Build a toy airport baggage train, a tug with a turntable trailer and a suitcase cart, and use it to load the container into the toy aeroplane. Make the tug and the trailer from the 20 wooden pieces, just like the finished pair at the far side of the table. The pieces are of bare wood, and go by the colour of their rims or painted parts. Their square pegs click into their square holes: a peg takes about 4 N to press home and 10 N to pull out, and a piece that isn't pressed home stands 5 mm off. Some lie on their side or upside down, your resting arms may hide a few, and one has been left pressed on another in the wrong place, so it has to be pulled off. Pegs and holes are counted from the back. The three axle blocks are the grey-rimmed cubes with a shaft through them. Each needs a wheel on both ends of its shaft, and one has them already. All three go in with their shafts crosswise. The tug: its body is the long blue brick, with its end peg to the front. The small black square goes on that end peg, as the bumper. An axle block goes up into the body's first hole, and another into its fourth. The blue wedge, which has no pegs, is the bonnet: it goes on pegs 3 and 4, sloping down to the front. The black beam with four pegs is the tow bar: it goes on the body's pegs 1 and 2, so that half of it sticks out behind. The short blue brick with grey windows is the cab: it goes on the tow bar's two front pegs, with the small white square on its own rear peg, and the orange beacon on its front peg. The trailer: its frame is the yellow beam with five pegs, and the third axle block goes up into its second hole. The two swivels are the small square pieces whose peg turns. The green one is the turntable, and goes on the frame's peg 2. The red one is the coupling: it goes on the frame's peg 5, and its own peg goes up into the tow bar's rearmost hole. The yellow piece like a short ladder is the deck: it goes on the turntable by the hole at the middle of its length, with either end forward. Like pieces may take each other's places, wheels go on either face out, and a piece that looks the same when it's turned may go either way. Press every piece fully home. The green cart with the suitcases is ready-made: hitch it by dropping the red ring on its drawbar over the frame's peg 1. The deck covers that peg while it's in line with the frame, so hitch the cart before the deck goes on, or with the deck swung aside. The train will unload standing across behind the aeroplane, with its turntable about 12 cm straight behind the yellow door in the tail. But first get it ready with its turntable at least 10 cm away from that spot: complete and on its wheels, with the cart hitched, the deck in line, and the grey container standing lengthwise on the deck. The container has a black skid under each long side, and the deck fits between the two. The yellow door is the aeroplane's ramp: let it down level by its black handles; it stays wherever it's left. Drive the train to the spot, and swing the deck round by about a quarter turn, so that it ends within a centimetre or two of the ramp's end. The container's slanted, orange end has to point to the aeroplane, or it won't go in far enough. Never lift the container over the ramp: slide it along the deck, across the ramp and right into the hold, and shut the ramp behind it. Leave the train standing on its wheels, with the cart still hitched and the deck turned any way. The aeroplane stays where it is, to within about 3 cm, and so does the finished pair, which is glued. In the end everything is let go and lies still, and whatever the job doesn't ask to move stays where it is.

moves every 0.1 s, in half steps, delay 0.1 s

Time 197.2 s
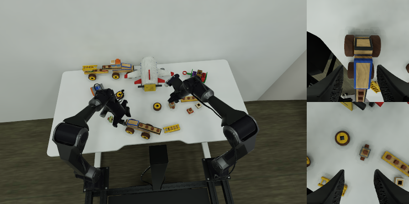C561 R528707374480594528576497565043 L461724350529595491529500596049

L424516534518494546500
L424518541518494546500
L428524543519496543500
L436528537515496538500
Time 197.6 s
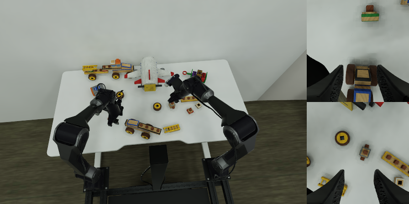C561 R528707374480594528576497565043 L448728354504600499526500596049

L448526534515498531500
L468516521510498519500
L479516516506500513500
L484518513504500509500
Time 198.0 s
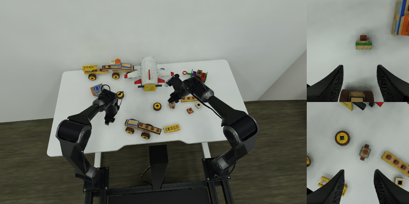C561 R528707374480594528576497565043 L441732358488599506525497597049

L484522513504500509500
L486520512503500508500
L488516510503500508500
L487514509503500505500
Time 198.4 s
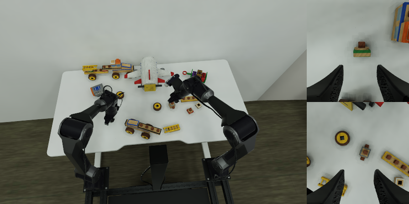C561 R528707374480594528576497565043 L439735360484598507526498597049

L487514509503500505500
L488514508503500505500
L488510508502498506500
L492506506
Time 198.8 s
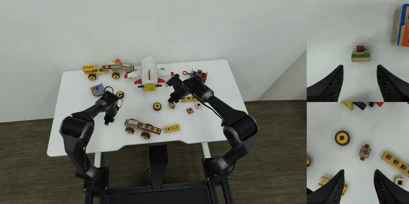C561 R528707374480594528576497565043 L438737361482598508527497596049

L493502504
L495498503
L498498504
L498498504
L496498505
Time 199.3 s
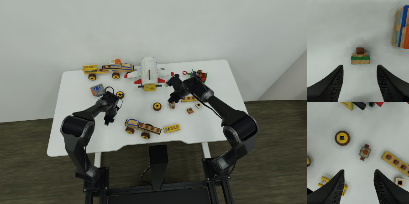C561 R528707374480594528576497565043 L437738361481598508526498596049

L498498504
hold
hold
hold
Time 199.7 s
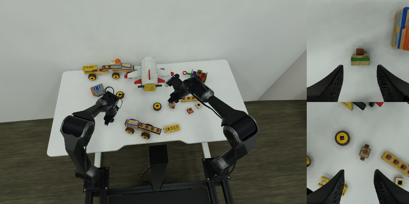C561 R528707374480594528576497565043 L437738361480598508526498597049

L497514502
L493526504
L493534504
L493528500
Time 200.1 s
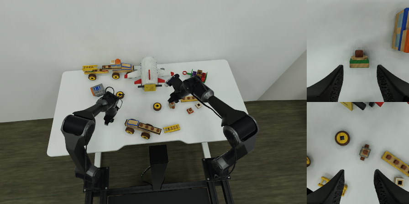C561 R528707374480594528576497565043 L436740362480598508526497597049

L495526496
L494522494
L494522494
L494522494
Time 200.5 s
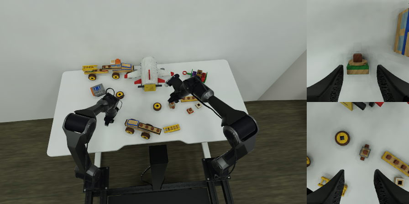C561 R528707374480594528576497565043 L436744362480598508526497597049

L495522496
L495522496
L497518495
L497512492
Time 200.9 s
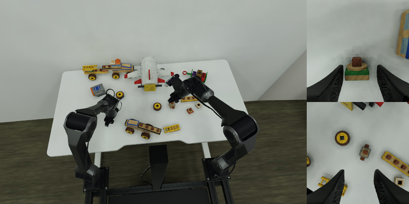C561 R528707374480594528576497565043 L435747363480598509526497597049

L497506492
L497506492
L498504494
L498504494500498500460
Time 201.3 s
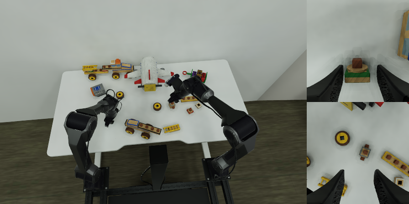C561 R528707374480594528576497565043 L435748363480598509526497597049

L498504494500498500460
L499502496500500500466
L501502497500500500470
L499502496500500500470
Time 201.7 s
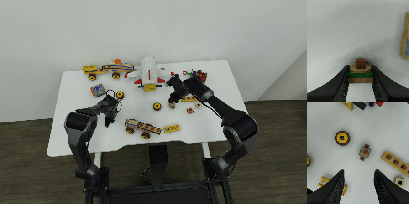C561 R528707374480594528576497565043 L435748362480598509525497597030

L499500496500500500470
hold
hold
hold
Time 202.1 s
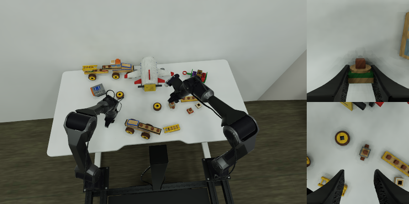C561 R528707374480594528576497565043 L435748362480598509525496597030

hold
L502472499500504500490
L504444499502506499490
L514438503507520496490
L523442509512532492490
L529456512514542493490
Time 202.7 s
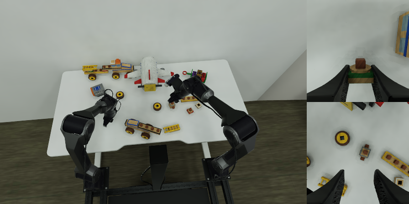C561 R528707374480594528576497565043 L435742362481598511531495595030

L534468511514546493490
L536472515517548493490
L537474516519548492490
L537474516520548494490
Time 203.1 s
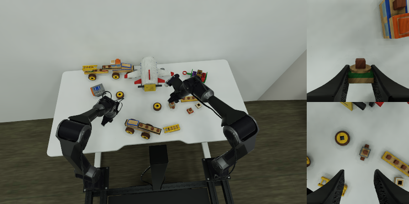C561 R528707374480594528576497565043 L438739361487597520553489584030

L538474518520548494490
L538474518521548496490
L537474516521548496490
L537472516522548497490
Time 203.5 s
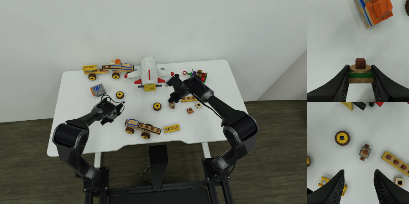C561 R528707374480594528576497565043 L442737362496595530572482567030

L537470516523546499490
L539470515526546500490
L538470513526546500490
L536468515527546501490
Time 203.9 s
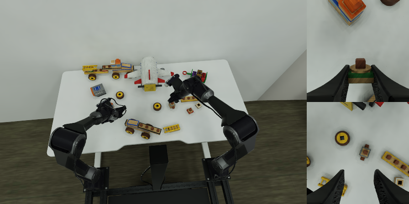C561 R528707374480594528576497565043 L446735361504592539586477545031

L536466515528546503490
L538464513530544502490
L537464512531544503490
L535462510532544505490
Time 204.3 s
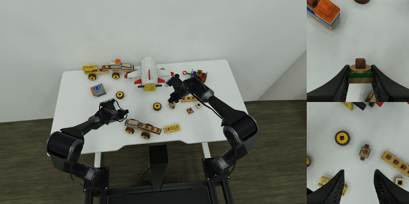C561 R528707374480594528576497565043 L450733361513587547595475519031

L535462510532542505490
L530464506530544509490
L527466501529544512490
R472494490496494508500 L533456514535536506490
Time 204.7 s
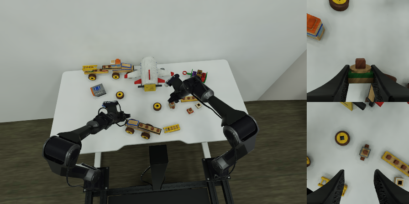C561 R528707374480594528576497565043 L454730360521582554598479494031

R444486477491488515500 L540444528538528496490
R446486480493488514500 L535448532532518493490
R435486474491484518500 L525460517527520501490
R424488469490482521500 L517472501523522509490
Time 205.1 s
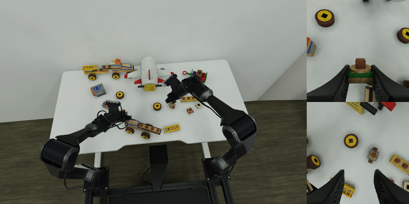C561 R522706372473593524574504567043 L457727361529574561596482477031

R417488466488480522500 L514478493519522511490
R413486462487480523500 L518472498523522509490
R410484461485480524500 L521466503527522508490
R415486463487480523500 L521462506528522506490
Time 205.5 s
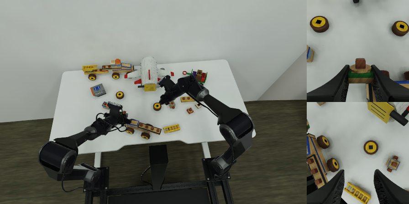C561 R510705367461591515567517572043 L458726358532572562593491464031

R414484461488480525500 L521460506529522507490
R412482458489478527500 L521458506529520505490
R415480458489480527500 L522458505529522507490
R413478459489480527500 L521458506530520506490
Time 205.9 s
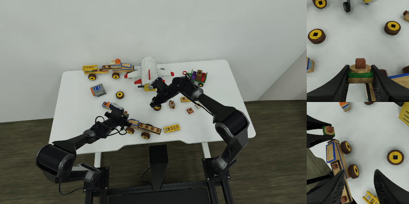C561 R498703362448585504557531576043 L460724357536566566588500452031

R411476460490480528500 L521456506530520506490
R414476461492482527500 L519458504530520506490
R414482461490482525500 L520454501533520507490
R416486464492486524500 L520454501533522507490
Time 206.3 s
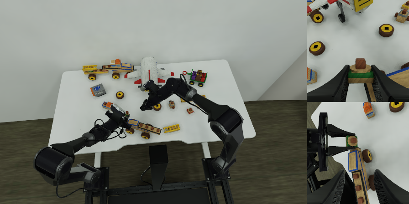C561 R485701356437577493545544578043 L462721356540560569582511444031

R428490471494488521500 L518456502532520508490
R453490480497492514500 L520452501534520508490
R475488490500494507500 L519448497539522512490
R485488496502496506500 L519446497541522511490
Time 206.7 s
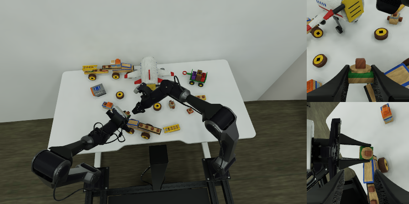C561 R476702352431571487537551578043 L464718354545553572573525437031

R488488496 L518448498537518509490
R489490495 L516450499533514507490
R491492494 L514460503524510503490
R492494496 L512462504520506501490
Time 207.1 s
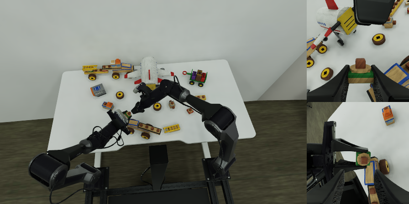C561 R475701352430570487536551578043 L466714352549545575564540434031

R495496496 L512462504518506498490
R496496498 L514460503521508498490
L515458504522508500490
L515460504521506498490
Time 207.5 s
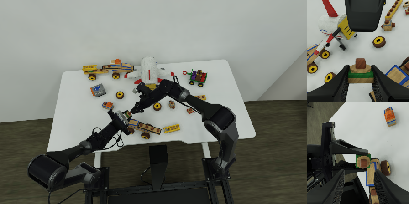C561 R474700352429570486535551579043 L466712351551541576561545435031

L511464505516504499490
L507470507512502497490
L506472508508500494490
L506474508508500494490
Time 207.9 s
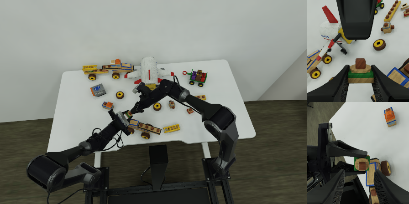C561 R474700352429570486535551579043 L467711351552539576558549435031

L506476508508500494490
L504478507507500496490
L504482507
L503488505
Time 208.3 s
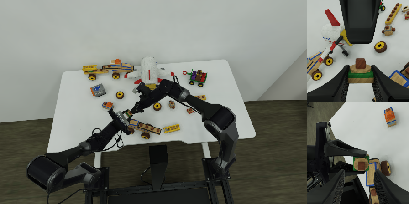C561 R474700352429570486535551579043 L468709351553536577559550436031

L502492503
L501496502
hold
hold
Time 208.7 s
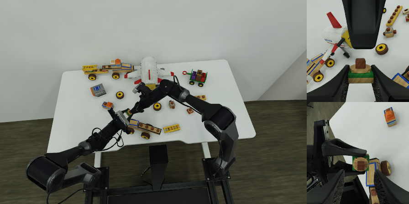C561 R474700352429570486535551579043 L468708351553535577559550437031

hold
R488512501
R481522500502502499500
R476526499
R481520500
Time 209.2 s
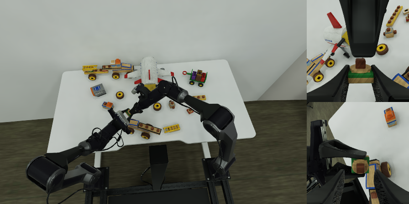C561 R472703352429570487535550579043 L468708351553535577559550437031

R486516500
R486514500
R486512500
R486512500
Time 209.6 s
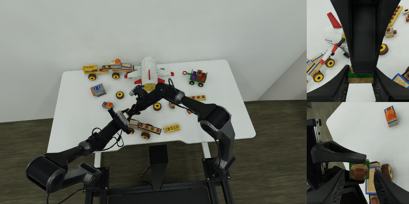C561 R470705351430570488536550579043 L468708351553535577559550437031

R487510499
R487510499
R490508499
R496504501
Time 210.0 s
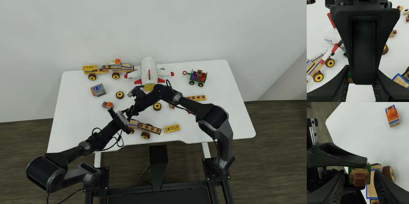C561 R468707351430570487536550579043 L468708351553535577559550437031

hold
hold
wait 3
R500500500500500500460
R500500500500500500460
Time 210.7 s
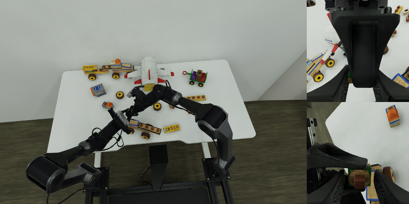C561 R467708351430570488536550579037 L468708351553535577559550437031

R499498498500500500470
R499498498500500500470
R499500498500500500470
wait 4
R528496506504502492490 L500500500500500500516
R558494512510504486490 L500500500500500500516
R557496510510504486490 L500500500500500500512
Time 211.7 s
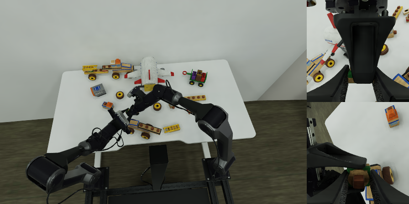C561 R468707351430571489537549579031 L468708351553535577559550437038

R570508516509506482490 L492496491
R583520520512506478490 L485494481
R599528523513508472490 L480494473
R575522520510506479490 L483502475
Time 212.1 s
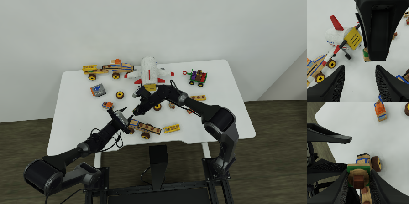C561 R478708353437577495542540582031 L467705350553533578560550438045

R575520522511506481490 L482504473
R582524522512504478490 L480502470
R596526525514504474490 L477502465
R576520521511504481490 L482506473
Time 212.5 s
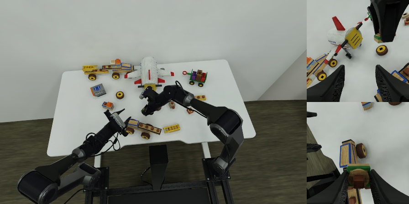C561 R489711355446584501546529584031 L465703346554533578560550438045

R576520521511502481490 L489510483495500503500
R582522522512500478490 L494512492
R595526528514500474490 L494512494
R576520521510500479490 L495510496
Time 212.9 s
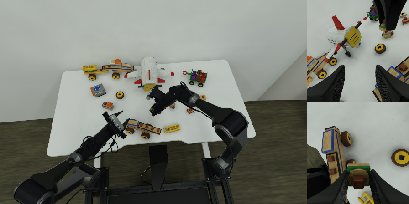C561 R502714358456589507549518585031 L463703344554534577560550437045

R576518524510496479490 L497510495
R582520530511492476490 L497508495
R594522534513490472490 L498506497
R578520523507492478490
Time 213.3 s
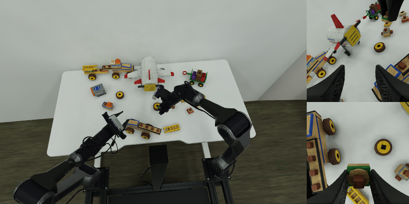C561 R510716362463592511548508587031 L463704344553535577559550437045

R575518527505490478490
R578518535503486476490
R586522544506482472490
R566518535505486478490
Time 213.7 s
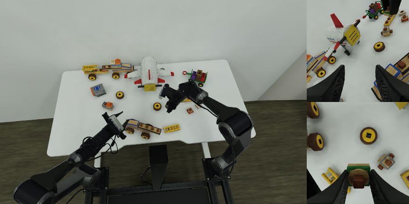C561 R521718367472595513543500590031 L463704344553535577559550436045

R566518538501484480490
R570520545500480478490
R580522552499476477490
R564518535498484482490
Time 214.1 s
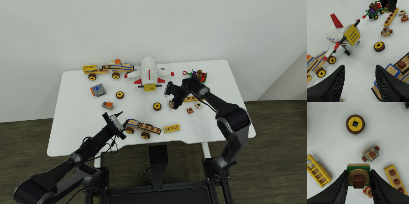C561 R530720375480597513533494594031 L463704344553535577559550436045

R564518535496484483490
R570522540496480483490
R582524549494476480490
R567520532495482484490
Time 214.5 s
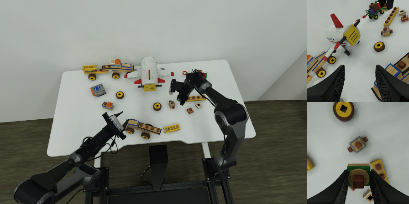C561 R538723382486598512521491597031 L463704344553535577559550437045

R568522530493482486490
R573526531493480486490
R583532539492476484490
R568524527491482487490
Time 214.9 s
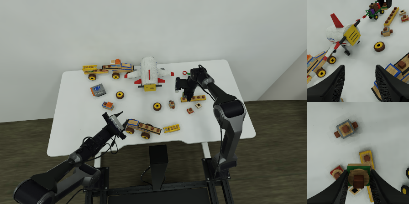C561 R547726389490599509509492599031 L463704344553535577559550437045

R569528521491482487490
R571532520491482489490
R574536521491482489490
R569532517491486489490
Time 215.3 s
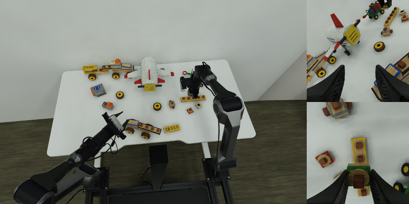C561 R556731394494600505498494600031 L463704344553535577559550437045

R559530509492490491490
R548528504493494493490
R543526500493496493490
R538522499494498494490
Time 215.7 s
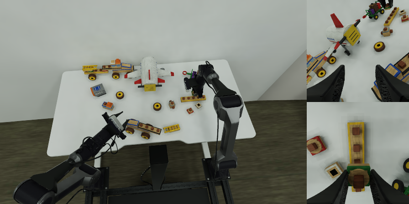C561 R563735397497600503492497600031 L463704344553535577559550437045

R534520501496498493490
R532518501497500495490
R532516501497500495490
R533516502
